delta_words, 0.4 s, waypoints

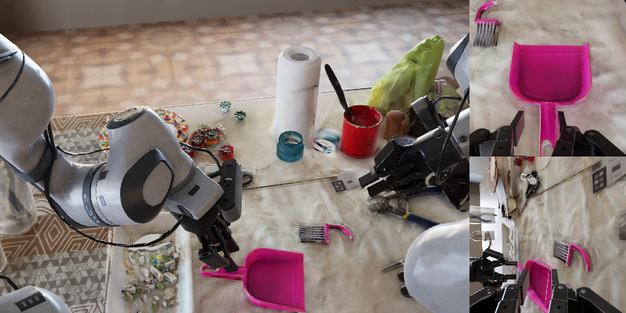R 259 757 839, -80 60 -1, 60 80 7, 30. L -6 829 723, 45 89 -2, -5 0 -100, 44. Camera 887, 0 63 77, 100 0 0

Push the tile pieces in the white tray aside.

R right 0 L left 62 up 22 near 32 tipright 1 open 1
